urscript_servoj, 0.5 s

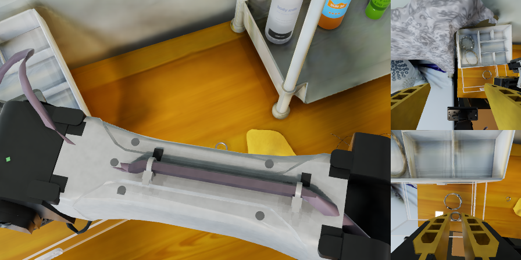R joints 54 111 102 -70 12 49, 266 84 158, 27 3 -96, 8 -100 -1, 16. L joints 12 78 99 -83 7 10, 282 268 310, 47 -2 -88, -1 -100 2, 94. Camera 68 1 743, 32 -14 -94, -39 -92 0
servoj([0.9483, 1.9302, 1.7768, -1.2284, 0.2094, 0.8544]) # right
rq_move(210) # right
servoj([0.2089, 1.3563, 1.7205, -1.4546, 0.1255, 0.1813]) # left
rq_move(1) # left

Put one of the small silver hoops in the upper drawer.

servoj([0.9533, 1.9557, 1.6480, -1.0945, 0.2347, 0.8680]) # right
rq_move(226) # right
rq_move(0) # left
